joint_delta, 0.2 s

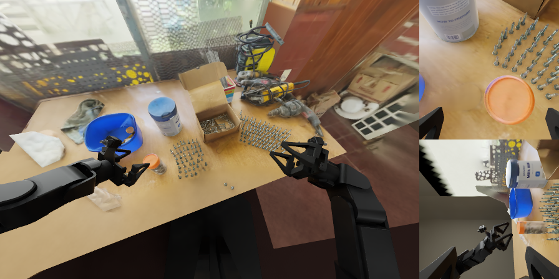R joints 25 15 -20 -127 -113 -16 63, 363 -183 252, 54 84 1, 1 1 -100, 64. L joints -1 -83 -52 132 58 24 -11, 369 285 165, 60 -35 -71, -52 -86 -1, 93. Torso joints 60. Base. Camera 217 26 568, 50 -1 -87, -1 -100 1

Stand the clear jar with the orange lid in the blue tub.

R500500500500500500500501 L494505494506489508503501 B500500500
